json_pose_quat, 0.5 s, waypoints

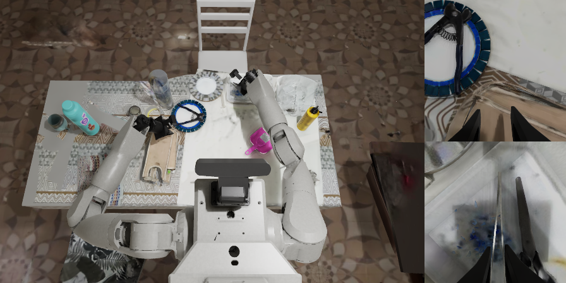R 795 -113 38, 24 20 -95, 75 -66 5, 13. L 502 257 122, 17 -52 -84, -96 -28 -2, 30. Camera -15 51 1409, 34 0 -94, 1 -100 1
{"right": {"position": [0.795, -0.113, 0.038], "rotation": [0.044, -0.897, -0.413, -0.152], "gripper": 0.013}, "left": {"position": [0.502, 0.257, 0.122], "rotation": [0.162, 0.766, -0.576, 0.236], "gripper": 0.030}}

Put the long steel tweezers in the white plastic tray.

{"right": {"position": [0.798, -0.108, 0.022], "rotation": [0.051, -0.898, -0.410, -0.154], "gripper": 0.029}, "left": {"position": [0.503, 0.257, 0.122], "gripper": 0.031}}
